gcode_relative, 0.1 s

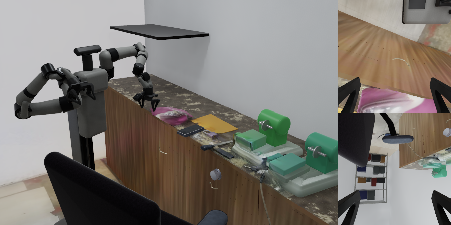R 318 -255 308, 79 -1 -61, 1 100 -1, 89. L 338 182 149, -1 0 -100, -100 0 1, 89. Base. Camera 1564 -1229 801, -57 75 -34, 80 60 0

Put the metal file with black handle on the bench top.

M100 (base) 4.6 1.7 -0.3
